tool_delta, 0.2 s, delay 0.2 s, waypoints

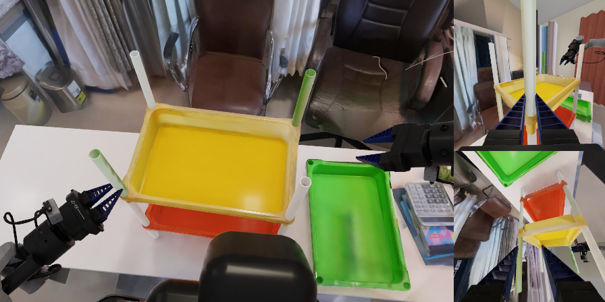R 320 707 393, -55 77 32, -50 0 -86, 51. L -276 751 317, 76 -22 61, 63 1 -78, 21. Camera 1204, -1 87 49, 100 1 0

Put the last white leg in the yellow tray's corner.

R499500500500500500501 L496500498502497500479
